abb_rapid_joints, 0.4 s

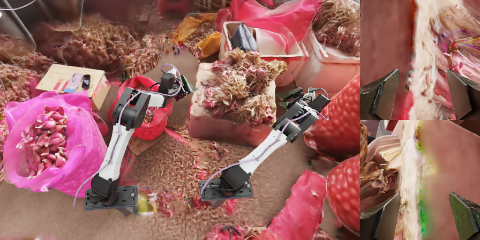R joints -56 165 124 0 -62 25, 460 -624 288, 93 20 -30, -16 -52 -84, 75. L joints -28 148 96 26 17 -49, 528 -137 316, 62 -66 -41, -16 -63 76, 72. Camera -185 -41 1190, 52 -3 -85, -7 -100 -1
T_ROB_R: MoveAbsJ [-55.7,164.5,123.7,0.4,-61.8,24.6], vmax, fine, tool0;
T_ROB_R: g_MoveTo 75.1;
T_ROB_L: MoveAbsJ [-28.2,147.7,96.2,25.7,17.0,-48.8], vmax, fine, tool0;
T_ROB_L: g_MoveTo 71.6;

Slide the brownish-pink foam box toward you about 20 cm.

T_ROB_R: MoveAbsJ [-55.8,164.6,123.9,-0.6,-62.4,24.6], vmax, fine, tool0;
T_ROB_R: g_MoveTo 74.2;
T_ROB_L: MoveAbsJ [-28.2,147.7,96.2,25.8,17.1,-48.8], vmax, fine, tool0;
